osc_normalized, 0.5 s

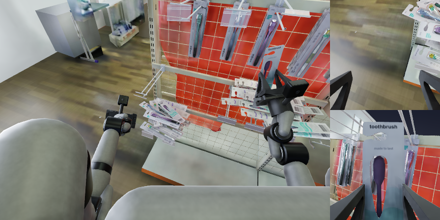R 508 -270 1007, 89 11 44, 4 -98 18, 46. L 598 272 695, 75 12 -66, -3 -98 -21, 89. Base. Camera 62 60 1305, 69 0 -72, 1 -100 0

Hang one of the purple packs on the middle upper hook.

[-0.053, 0.117, 0.235, 0.296, -0.122, -0.201, 0.09, 0.000, 0.000, 0.000, 0.000, 0.000, 0.000, -0.98, 0.000, 0.000, 0.000]
